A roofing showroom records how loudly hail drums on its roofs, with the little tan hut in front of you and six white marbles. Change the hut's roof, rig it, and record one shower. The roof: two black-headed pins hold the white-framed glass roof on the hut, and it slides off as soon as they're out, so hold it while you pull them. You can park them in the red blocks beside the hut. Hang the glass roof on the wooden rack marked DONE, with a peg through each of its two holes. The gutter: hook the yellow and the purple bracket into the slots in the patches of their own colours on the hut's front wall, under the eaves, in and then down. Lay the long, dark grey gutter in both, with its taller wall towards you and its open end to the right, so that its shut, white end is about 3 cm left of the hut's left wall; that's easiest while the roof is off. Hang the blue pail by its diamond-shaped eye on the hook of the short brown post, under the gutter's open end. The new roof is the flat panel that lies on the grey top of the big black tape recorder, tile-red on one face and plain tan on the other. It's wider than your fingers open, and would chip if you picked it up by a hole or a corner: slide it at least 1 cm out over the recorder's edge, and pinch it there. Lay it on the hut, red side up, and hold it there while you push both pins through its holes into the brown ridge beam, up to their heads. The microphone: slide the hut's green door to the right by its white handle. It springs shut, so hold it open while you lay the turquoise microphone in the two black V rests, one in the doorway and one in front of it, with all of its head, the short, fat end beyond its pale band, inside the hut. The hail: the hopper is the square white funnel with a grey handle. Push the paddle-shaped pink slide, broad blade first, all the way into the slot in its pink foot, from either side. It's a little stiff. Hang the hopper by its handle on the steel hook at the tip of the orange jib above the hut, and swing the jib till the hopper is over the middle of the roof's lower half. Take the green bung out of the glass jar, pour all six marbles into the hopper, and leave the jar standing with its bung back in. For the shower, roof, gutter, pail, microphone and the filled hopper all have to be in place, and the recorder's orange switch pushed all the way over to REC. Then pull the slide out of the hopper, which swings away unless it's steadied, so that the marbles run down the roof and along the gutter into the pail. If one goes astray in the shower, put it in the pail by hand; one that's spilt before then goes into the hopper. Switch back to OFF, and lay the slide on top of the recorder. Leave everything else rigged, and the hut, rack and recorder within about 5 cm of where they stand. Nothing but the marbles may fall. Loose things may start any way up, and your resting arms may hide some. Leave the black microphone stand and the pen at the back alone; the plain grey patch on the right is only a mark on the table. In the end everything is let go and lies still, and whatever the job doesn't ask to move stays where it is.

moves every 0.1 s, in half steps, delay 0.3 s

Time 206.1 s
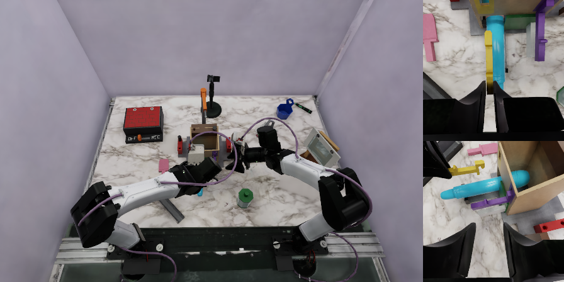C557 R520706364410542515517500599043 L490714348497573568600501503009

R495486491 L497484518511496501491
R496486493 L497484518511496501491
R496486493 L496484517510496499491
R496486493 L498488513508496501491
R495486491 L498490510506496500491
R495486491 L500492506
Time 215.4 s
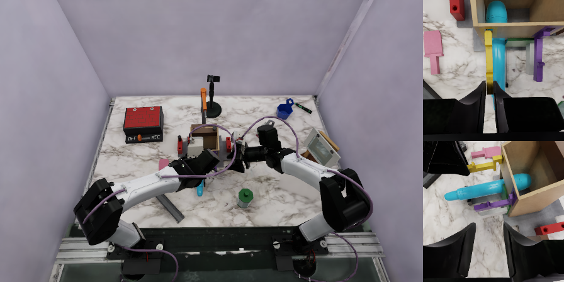C557 R520705363410541513514501599043 L489712356495569572600501506009

L503496500
L503496500
L503496500
L503496500
L503496500
L503496500
L503498500
L503496500
hold
L503498500
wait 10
L501498504
L501498510
L499498514
L497500518
L497500521
L500500521
L502500520
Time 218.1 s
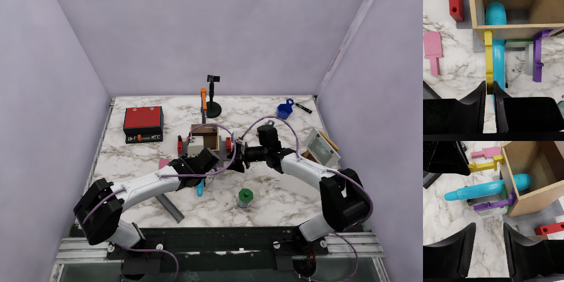C557 R520705363410541513514501599043 L489711357496569572600500505009

L502498520
L502498511
L502498509
L502498509
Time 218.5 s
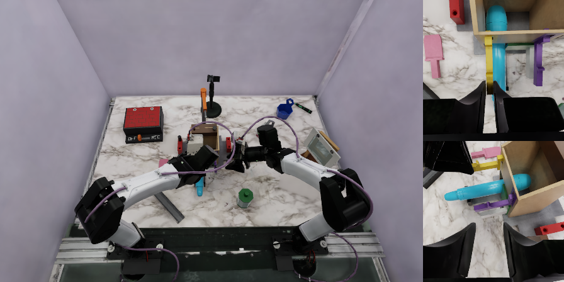C557 R520705363410541513514501599043 L489711358496570571600500505009

L502498509
L501498507
L501498507
L500498506
L500498506
L500498506
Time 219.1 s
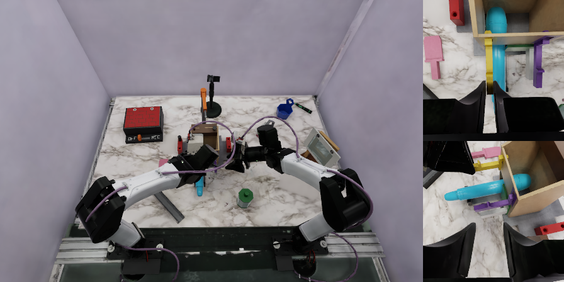C557 R520705363410541513514501599043 L489711359496570571600501505009

L501498504
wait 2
L500504500499500501491
L500510500
L500512500
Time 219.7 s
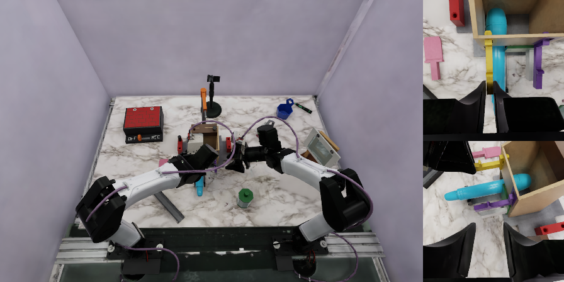C557 R520705363410541513514501599043 L489711359496570572600500505009

L499516499497500505491
L497522497495500507491
L497520497497500505491
L500500500500500500491
L500500500
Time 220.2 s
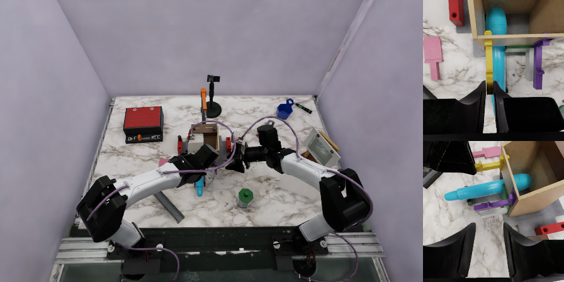C557 R520705363410541513514501599043 L489712360495570571600501505009

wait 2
R523488501496516498506 L500500500500500500514
R545476503489532496506 L500500500500500500510
R558458521490542498509 L500500500500500500528
R564446542492548499506 L497502497499500501518
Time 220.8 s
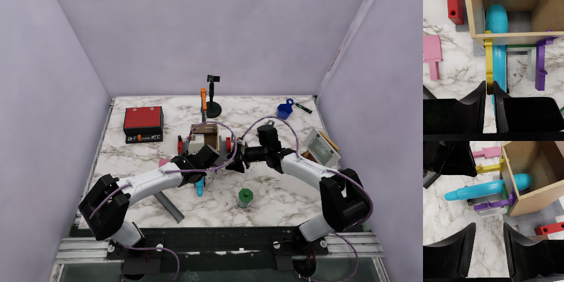C557 R520705363410541513515501599043 L489713360495571570600502505010

R562458552492546499500 L495504494497500503514
R564472561487548498506 L484492479495498507505
R567470566489550499505 L477480465494498511500
R558466563493544501500 L473476460492498512500
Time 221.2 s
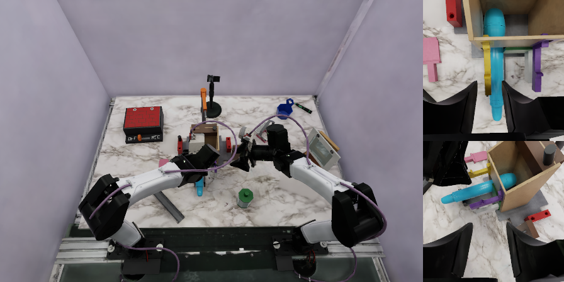C557 R526697365413540528530499595053 L490713360496570571600501505037

R561466569496544501500 L483462462497504508500
R562470573496546501500 L494454466501512501500
R558474572496542501500 L500456470503514500500
R559476579497544503508 L503472479504522499500
